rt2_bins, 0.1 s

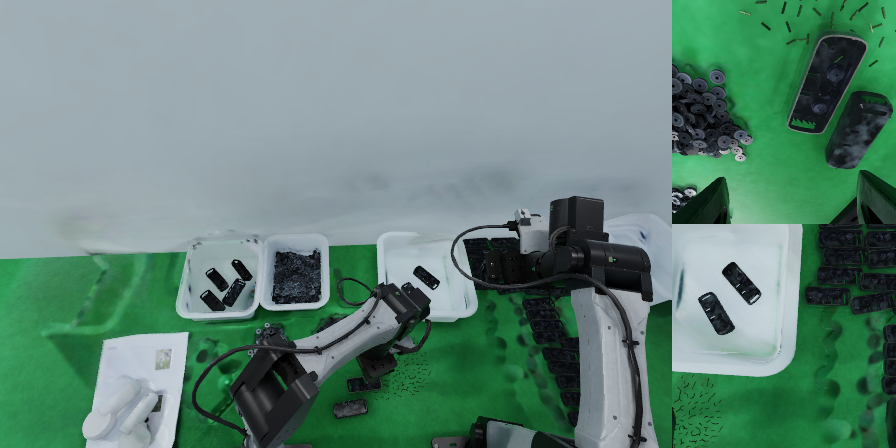R 274 -273 306, 49 1 -87, -1 -100 -1, 98. L 173 15 104, -5 20 -98, -93 -37 -3, 59. Camera -55 77 884, 62 -2 -78, -4 -100 -1

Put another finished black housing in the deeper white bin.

0 128 128 128 128 128 128 0 125 121 127 129 129 119 99
